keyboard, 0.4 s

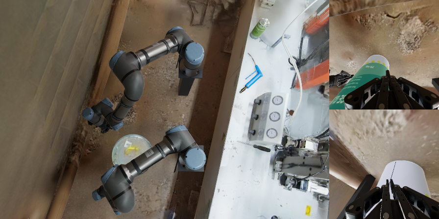R -289 1862 -182, 59 74 33, -74 33 59, 9. L -410 1694 192, 26 94 -21, 34 11 93, 0. Camera 1435, 0 98 20, 100 0 0

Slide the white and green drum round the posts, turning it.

R> a3 f3 k1 e1 x9 L> a6 f32 s104 k2 q3 l1
